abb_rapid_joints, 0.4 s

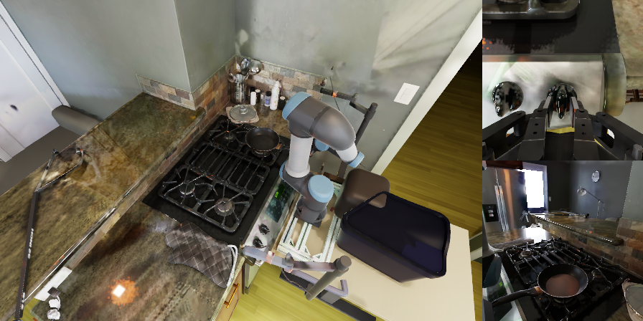R joints -291 -98 148 -128 -61 246, 151 -318 11, 52 0 -86, 0 -100 0, 22. Camera 33 706 1072, 31 -57 -76, -88 -47 0
MoveAbsJ [-290.7,-98.0,148.2,-128.0,-61.0,246.5], vmax, fine, tool0;
g_MoveTo 22.5;

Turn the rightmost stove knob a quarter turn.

MoveAbsJ [-290.5,-97.4,148.4,-128.8,-60.9,245.1], vmax, fine, tool0;
g_MoveTo 22.4;
